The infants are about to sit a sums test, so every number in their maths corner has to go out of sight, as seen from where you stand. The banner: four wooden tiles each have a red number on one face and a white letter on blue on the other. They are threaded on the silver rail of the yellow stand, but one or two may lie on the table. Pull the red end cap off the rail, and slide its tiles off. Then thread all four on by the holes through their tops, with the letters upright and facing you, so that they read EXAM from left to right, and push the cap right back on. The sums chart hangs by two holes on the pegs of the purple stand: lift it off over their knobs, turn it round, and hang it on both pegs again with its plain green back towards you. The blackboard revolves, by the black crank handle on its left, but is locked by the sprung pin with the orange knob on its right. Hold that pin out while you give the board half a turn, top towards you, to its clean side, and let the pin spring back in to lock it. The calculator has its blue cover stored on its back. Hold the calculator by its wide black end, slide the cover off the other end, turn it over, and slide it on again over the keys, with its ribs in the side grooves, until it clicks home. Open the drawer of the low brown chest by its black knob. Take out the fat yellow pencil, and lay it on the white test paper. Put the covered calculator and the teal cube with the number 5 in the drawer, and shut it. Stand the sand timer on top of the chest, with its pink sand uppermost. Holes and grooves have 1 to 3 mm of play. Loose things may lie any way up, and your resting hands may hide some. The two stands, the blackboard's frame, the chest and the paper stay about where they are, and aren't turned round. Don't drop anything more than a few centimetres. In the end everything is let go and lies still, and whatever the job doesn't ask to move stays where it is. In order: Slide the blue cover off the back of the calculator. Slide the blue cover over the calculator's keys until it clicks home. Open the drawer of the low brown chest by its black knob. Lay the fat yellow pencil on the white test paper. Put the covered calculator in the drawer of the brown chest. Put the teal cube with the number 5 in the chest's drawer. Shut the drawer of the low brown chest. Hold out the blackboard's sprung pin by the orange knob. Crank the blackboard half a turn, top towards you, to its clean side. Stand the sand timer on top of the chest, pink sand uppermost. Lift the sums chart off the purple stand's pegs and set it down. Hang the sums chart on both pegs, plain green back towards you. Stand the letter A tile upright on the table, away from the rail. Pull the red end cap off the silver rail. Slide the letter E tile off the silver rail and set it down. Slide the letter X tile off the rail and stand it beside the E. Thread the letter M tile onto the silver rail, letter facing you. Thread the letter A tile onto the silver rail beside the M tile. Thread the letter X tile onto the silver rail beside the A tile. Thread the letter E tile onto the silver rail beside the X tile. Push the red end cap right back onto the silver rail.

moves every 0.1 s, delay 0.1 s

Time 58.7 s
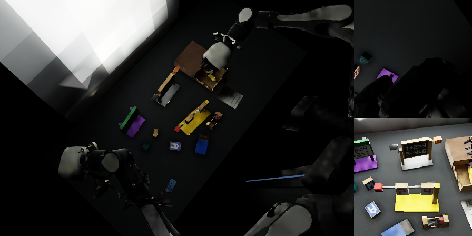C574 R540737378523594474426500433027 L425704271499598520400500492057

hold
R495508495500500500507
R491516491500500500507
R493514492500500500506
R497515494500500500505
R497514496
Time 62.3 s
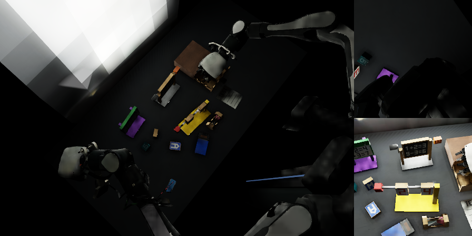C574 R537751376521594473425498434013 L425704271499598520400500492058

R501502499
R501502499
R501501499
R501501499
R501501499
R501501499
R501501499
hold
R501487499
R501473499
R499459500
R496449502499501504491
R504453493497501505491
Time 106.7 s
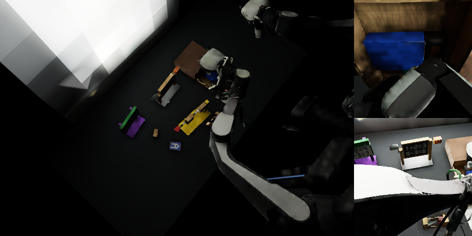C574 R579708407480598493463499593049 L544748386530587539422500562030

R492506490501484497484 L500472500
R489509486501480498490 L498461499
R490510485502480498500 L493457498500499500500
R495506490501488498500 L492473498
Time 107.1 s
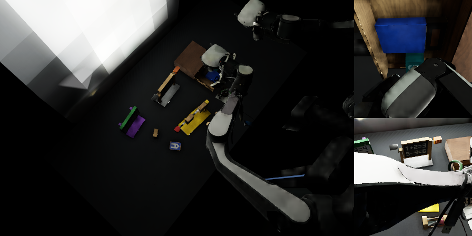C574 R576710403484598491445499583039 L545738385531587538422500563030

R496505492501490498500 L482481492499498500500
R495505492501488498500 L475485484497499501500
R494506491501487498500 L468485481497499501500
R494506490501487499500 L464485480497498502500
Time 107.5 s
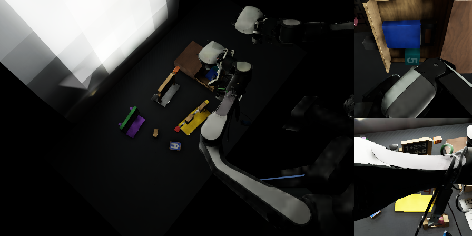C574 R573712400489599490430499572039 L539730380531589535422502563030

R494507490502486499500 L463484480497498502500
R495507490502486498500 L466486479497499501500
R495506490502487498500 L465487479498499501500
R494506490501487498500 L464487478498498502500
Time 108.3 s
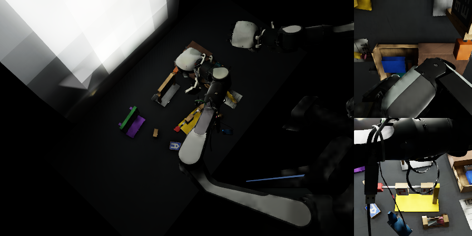C574 R568717392496599491410500543039 L516722366526593528422503562030

R495506490502487499500 L466489478499498502500
R494506490501486499500 L467491477498499502500
R495507489501486498500 L467491477498499501500
R495506490501488499500 L466492477498498501500
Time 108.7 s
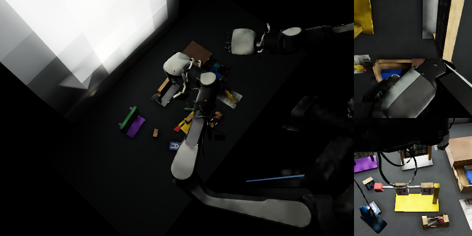C574 R566719388499600493403501525039 L505718358523594525421503562030

R495506491501488499500 L465493476499498502500
R495505492501489499500 L466494476499498502500
R497504494501491499500 L466495475499498502500
R498504495500493499500 L466495475499498502500
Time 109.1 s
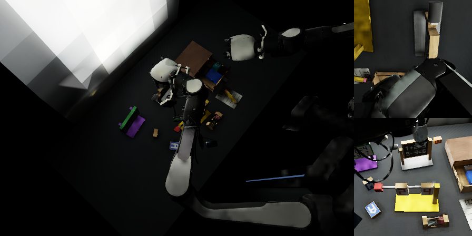C574 R564721385501600496400501510039 L493716350520595523421502561030

R498504495500494500500 L466496476499498502500
R498503496501494500500 L466496475499498502500
R498503496501494500500 L466496475499498502500
R497503495501494500500 L467495475499497502500
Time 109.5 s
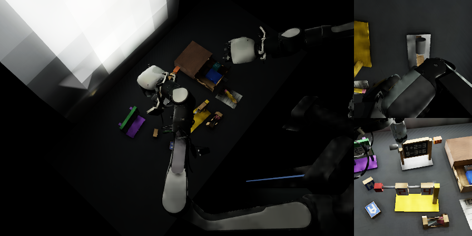C574 R564722383502600496400502500039 L480714340517596521420501560030

R497504495501493500500 L479497484
R497505494501492500500 L490498493
R496507491502488500500 L498499499
R494508488502485500500
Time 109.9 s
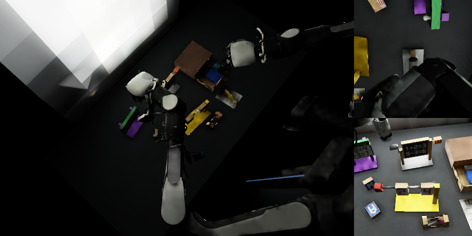C574 R563723381502600499401502490039 L474713336515597521418500558030

R493510485501482501500
R493511484502480501500
R494512484502481501500
R493512484502480502500
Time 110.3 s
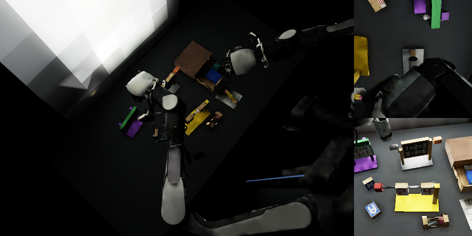C574 R560726376501600503406502466039 L474713336515597521418500558030

R493512484502480503500
R494513484503480503500
R494515484502481503500
R493516484502481503500
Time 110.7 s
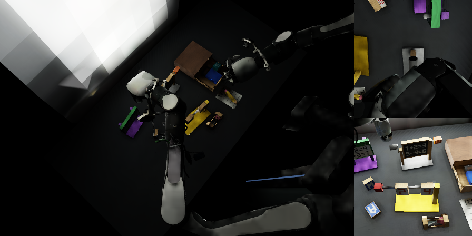C574 R557731370495600507419500442039 L474713336515597521418500558030

R493520486503482504500
R492523488503483504500
R495526491501489502500
R495523496500494501500
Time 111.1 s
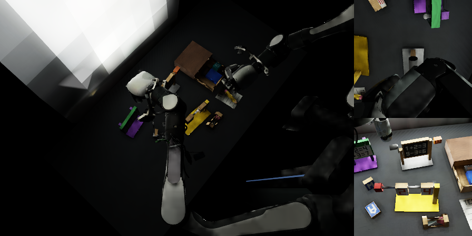C574 R555738365487599511435500424039 L474713336515597521418500558030

R497520498
R498511499
R499509499
R499509499
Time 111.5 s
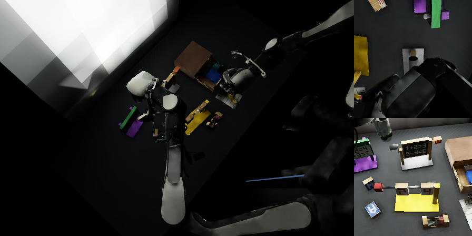C574 R554744365486599510438499422039 L474713336515597521418500558030

R500511500
R499510500
R499509499
R499509499
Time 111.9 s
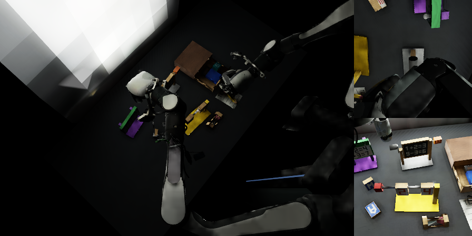C574 R554747365486599510438499422039 L474713336515597521418500558030

R500508499
R500505499
hold
hold
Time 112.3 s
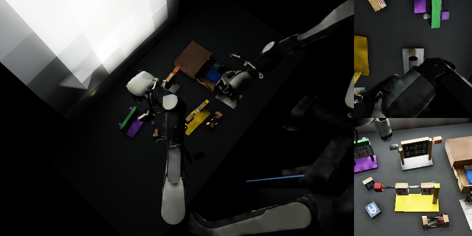C574 R554749365486599510438499422039 L474713336515597521418500558030

hold
R500501500500499500463
R500500500500499500463
R500500500500500500479
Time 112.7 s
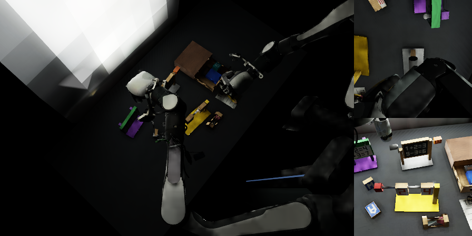C574 R553749365486599510438499422020 L474713336515597521418500558030

R500500500500500500489
R500500500500500500489
R500500500500500500489
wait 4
R490500508
R480500516
R473501521
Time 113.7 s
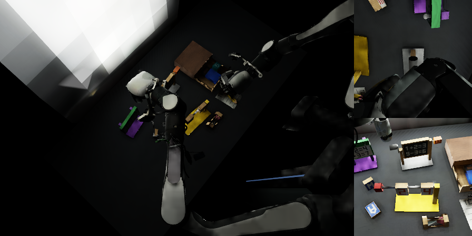C574 R552749366487599509438499421015 L474713336515597521418500558030

R471501522
R473501521
R476501518
R481501514
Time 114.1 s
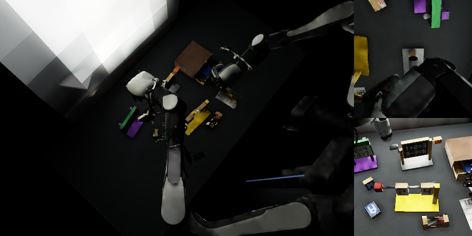C574 R542749374487599509438499421015 L474713336515597521418500558030

R484501511
R487501509
R489501508
R491501506
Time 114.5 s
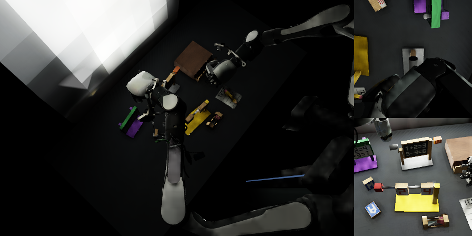C574 R537749378487599509438499421015 L474713336515597521418500558030

R493501504
R494501504
R493501504
R493501504
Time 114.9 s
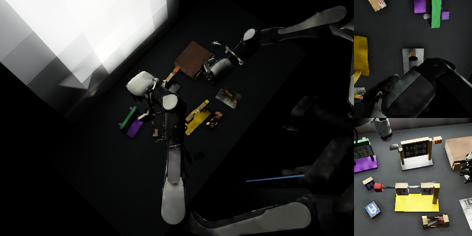C574 R535749380486599509438499421015 L474713336515597521418500558030

R494501503
R496502502
R497501500
R498502500
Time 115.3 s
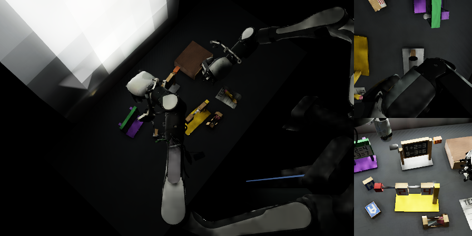C574 R533749381486599509438498421015 L474713336515597521418500558030

R498502500
R498502500
R498502500
R499502500
hold
R498501500
R498501500
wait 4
R500501500501500500520
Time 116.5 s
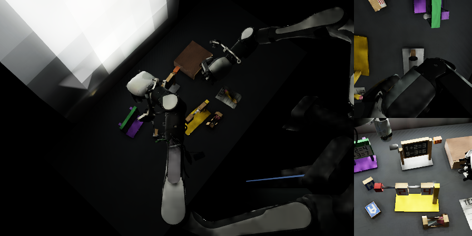C574 R533749381486599509438498421015 L474713336515597521418500558031

R500500500501500500520
R500500500500500500515
R502498499499499500509
R502497500499499500507
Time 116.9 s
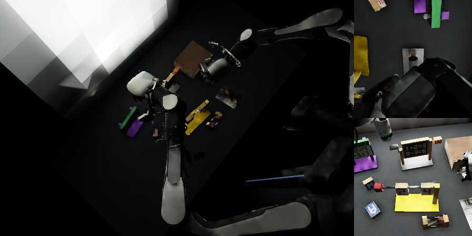C574 R532750380487599510438500421023 L474713336515597521418500558031

R501498501500500500505
R501499501500500500505
hold
hold
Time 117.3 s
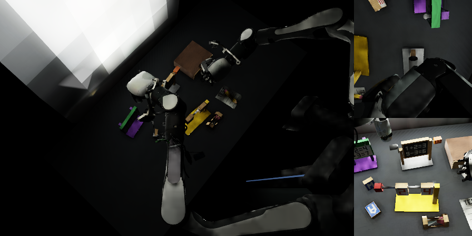C574 R532750381487599510438499421024 L474713336515597521418500558031

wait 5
R501485500500500500511 L499501500
R502470499500500500511 L498501500500501500500
R500461500499501502509
R499460500499502502507 L499501500
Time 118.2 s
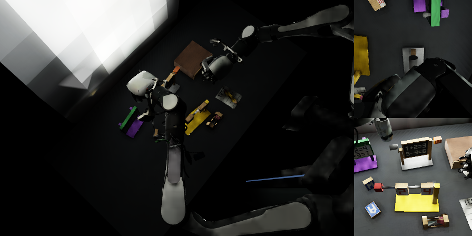C574 R533743380488599509438500421029 L474713336515597521419500559031

R496468499495508501505 L499502500
R491472497491514501505 L499503499
R489478496490516501505 L500504500
R488479494489516502500 L500504500
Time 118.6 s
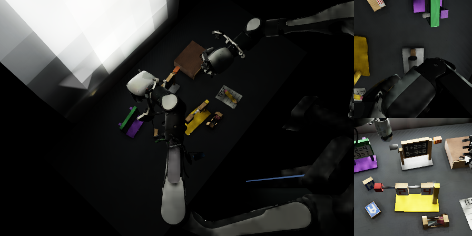C574 R532732380488599502428493431031 L474714336515597521419500559031

R489482494489516501500 L500504500
R489483494489516501500 L500504500
R488484495490517502500 L500504500
R488485495490517502500 L500504501
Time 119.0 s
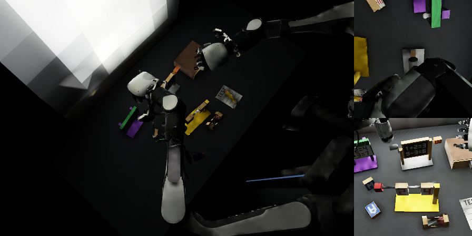C574 R527725378486598489415482451032 L474715336515597521419500559031

R487488495489516501500 L500504501
R487490495489516500500 L500504501
R485492495490517499500 L500504500
R484493493490517499500 L500504500
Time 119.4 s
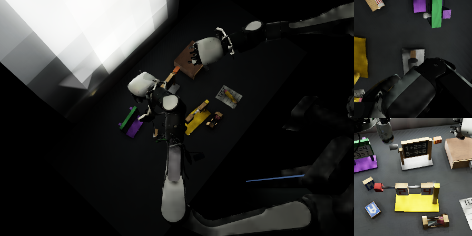C574 R522720378481596479406476476032 L474716337515597521419500559031

R484494492490515498500 L500504500
R486496493491514497500 L500504500
R488497496495510498500 L500503500
R491499495496507499500 L500502500
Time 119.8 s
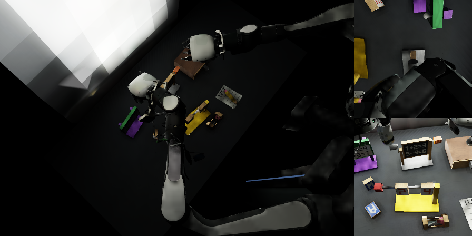C574 R517718376478593471403477501032 L474717337515597521419500559031

R492500496496507499500 L499502500
R492500497496507499500 L499502500
R489500497496509499500 L500503500
R488501496495511498500 L500503500
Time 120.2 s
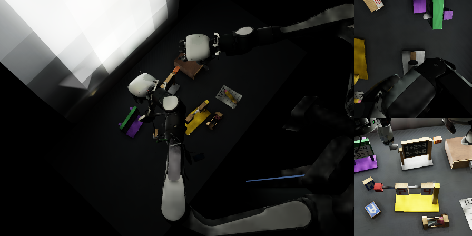C574 R514718375477591466403480513032 L474718337515597521419500559031

R484502496493514498500 L500503500
R482503494490516497500 L500503501
R480505495490516496500 L500504501
R479505495489516496500 L500504500
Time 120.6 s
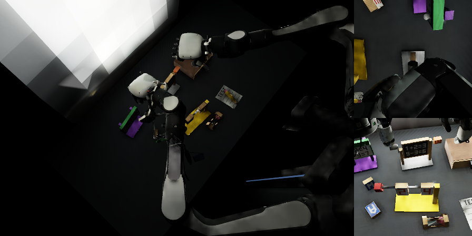C574 R509719374473588461407486533032 L474719337515597521419500559031

R479506495489516496500 L500504500
R479507495489516496500 L500504500
R483512495492512497500 L500509501
R488514495495507499500 L501513501
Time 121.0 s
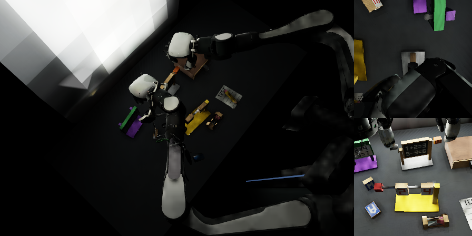C574 R502722373468583454416497553032 L474720337515597521419500559031

R492512496497504499500 L501512501
R497512497 L501511501
R498510498 L501510501
R498510497 L500510500
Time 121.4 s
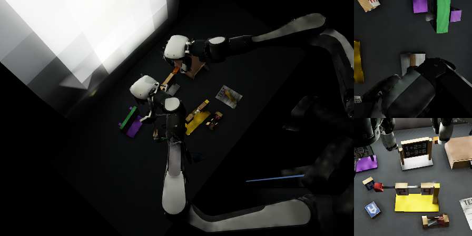C574 R499725371466581453419500558032 L475724338515597521419500559031

R498509497 L500510500
R499508497 L500509501
R499508497 L501509501
R499507497 L501507501
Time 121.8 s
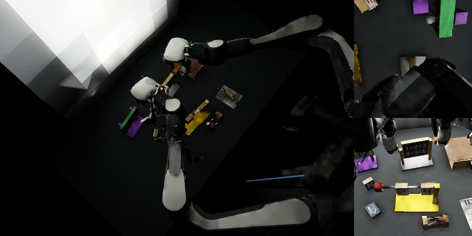C574 R499728371466581453419500558032 L475728338515597521419500559031

R499505498 L501504500
R499502498
hold
hold
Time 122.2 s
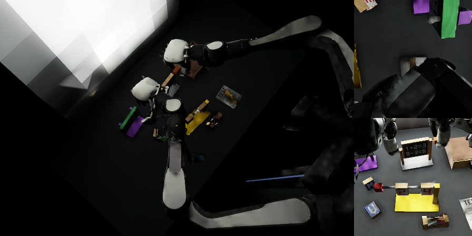C574 R499730370466581453419500558032 L475729338515597521419500559031

hold
R500501499500500500465 L500501500500500500466
R500501499500500500465 L500501500500500500466
R500501500500499500481 L500500500500500500482
R500500500500499500487 L500500500500500500488
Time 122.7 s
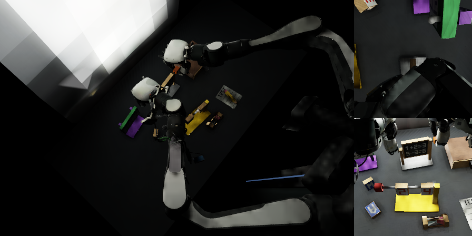C574 R499730370466581453419500558017 L475729338515597521419500559017

R500500500500500500487 L500500500500500500488
R500500500500500500487 L500500500500500500488
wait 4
R502500503 L499500500
R505500507 L498500501
R506500509 L498500501
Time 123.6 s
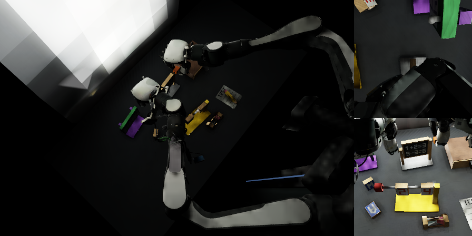C574 R499730370466581453418500558017 L475729338515597521419500559017

R507500511 L498500501
R507500510
R506500509
R504500506 L499500500
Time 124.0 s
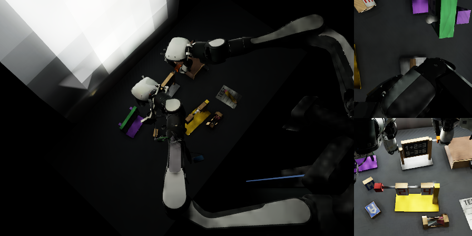C574 R500730373466581452418500557017 L475729338515597521420500560017

R503500504 L500500499
R503500504 L502500497
R502500504 L505501496
R502500504 L507502495
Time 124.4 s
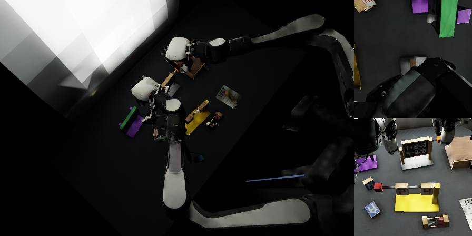C574 R500730373466581452418500557017 L475729338515597521420500560017

R502500504 L509503494
R502500504 L510506493
R502500503 L510509493
R501500503 L508511493
